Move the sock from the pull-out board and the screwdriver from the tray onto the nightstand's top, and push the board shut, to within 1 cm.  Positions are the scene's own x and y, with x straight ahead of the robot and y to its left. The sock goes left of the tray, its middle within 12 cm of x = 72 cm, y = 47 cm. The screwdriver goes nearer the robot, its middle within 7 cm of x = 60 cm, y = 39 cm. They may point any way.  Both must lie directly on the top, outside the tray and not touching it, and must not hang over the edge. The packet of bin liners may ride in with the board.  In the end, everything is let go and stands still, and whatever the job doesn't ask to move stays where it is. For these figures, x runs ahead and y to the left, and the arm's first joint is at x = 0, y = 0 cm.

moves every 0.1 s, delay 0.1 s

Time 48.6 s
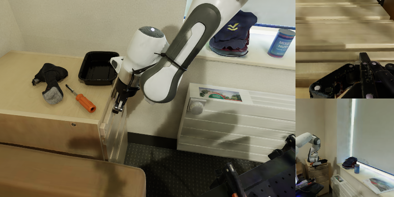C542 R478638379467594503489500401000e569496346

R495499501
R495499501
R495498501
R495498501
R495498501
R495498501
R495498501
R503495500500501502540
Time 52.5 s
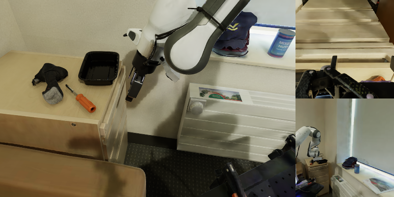C542 R492612378466594504489500401087e586473341

R498502501
R499502500
R499502500
hold
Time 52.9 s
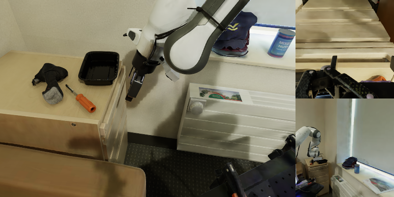C542 R492612378466594504489500401087e585473341

hold
hold
hold
hold
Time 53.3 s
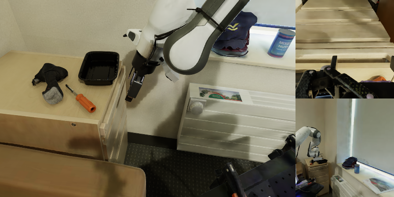C542 R492613378466594503489500401087e585474342

done
